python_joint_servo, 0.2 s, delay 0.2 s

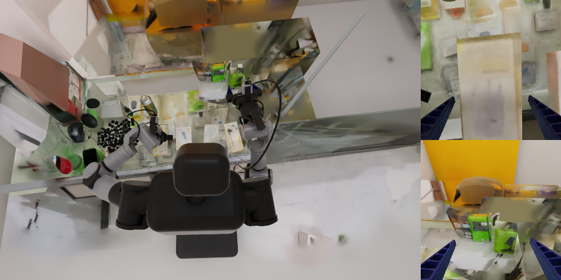R joints -26 -15 -8 -130 -18 71 -88, 539 -207 287, 96 18 -23, 18 -98 1, 103. L joints -27 54 -29 -124 42 91 38, 360 230 34, 34 0 -94, -2 -100 0, 103. Camera -35 -41 1206, 30 -1 -95, -3 -100 1
right.servo_j([-0.448, -0.254, -0.148, -2.273, -0.312, 1.236, -1.540])
right.gripper.move(0.103)
left.servo_j([-0.477, 0.950, -0.510, -2.162, 0.739, 1.583, 0.664])
left.gripper.move(0.103)

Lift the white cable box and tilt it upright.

left.servo_j([-0.461, 0.933, -0.535, -2.125, 0.706, 1.545, 0.677])
left.gripper.move(0.063)
